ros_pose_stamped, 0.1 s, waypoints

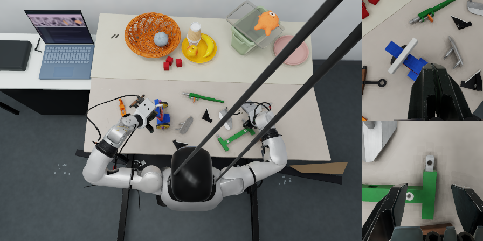R 283 -281 39, 15 10 -98, 53 -85 -1, 49. L 269 139 192, 52 -53 -67, -72 -69 0, 0. Camera -37 39 1046, 31 0 -95, 1 -100 1
right_pose: {position: {x: 0.2830, y: -0.2813, z: 0.0388}, orientation: {x: -0.957, y: -0.276, z: -0.085, w: 0.029}}
right_gripper: {position: 0.0489}
left_pose: {position: {x: 0.2693, y: 0.1386, z: 0.1919}, orientation: {x: 0.841, y: -0.358, z: 0.374, w: 0.158}}
left_gripper: {position: 0.0000}

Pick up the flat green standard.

right_pose: {position: {x: 0.2836, y: -0.2820, z: 0.0279}, orientation: {x: -0.956, y: -0.277, z: -0.086, w: 0.032}}
right_gripper: {position: 0.0319}
left_pose: {position: {x: 0.2694, y: 0.1387, z: 0.1918}, orientation: {x: 0.841, y: -0.359, z: 0.372, w: 0.160}}
